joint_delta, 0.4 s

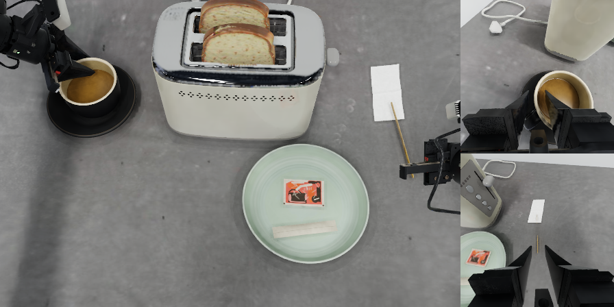R joints 1 64 33 -15 -3 -4, 310 -284 106, 67 8 -74, 12 -99 0, 24. L joints 7 133 109 -56 39 74, 490 269 64, 21 -61 -77, -93 -36 3, 29. Camera -4 1 703, 45 2 -89, 2 -100 -1

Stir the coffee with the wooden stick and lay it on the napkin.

R500500500500500500501 L508486550433501509501
